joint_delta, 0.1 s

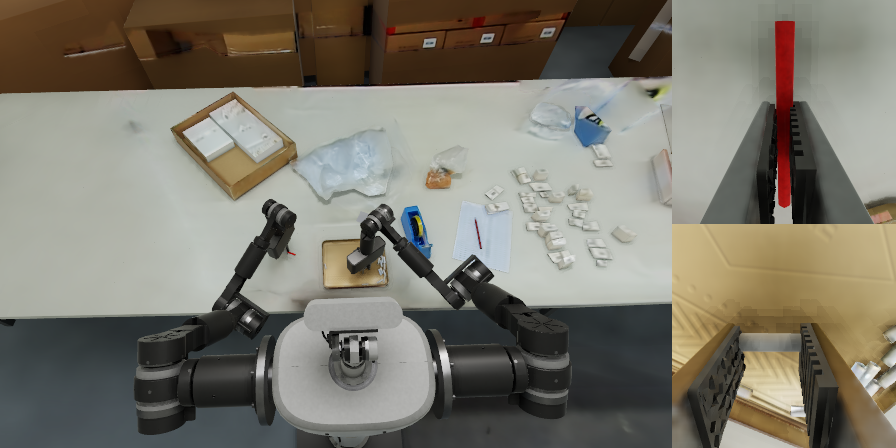R joints -51 93 49 -82 25 112 11, 459 -80 41, 0 0 -100, 57 -82 0, 25. L joints -118 -99 124 -90 -12 117 -105, 542 218 55, 0 -4 -100, 91 -42 1, 6. Camera -161 20 1320, 54 0 -84, -3 -100 -2

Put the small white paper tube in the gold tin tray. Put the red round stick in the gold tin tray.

R500500500500500500500494 L440454626623435422512495
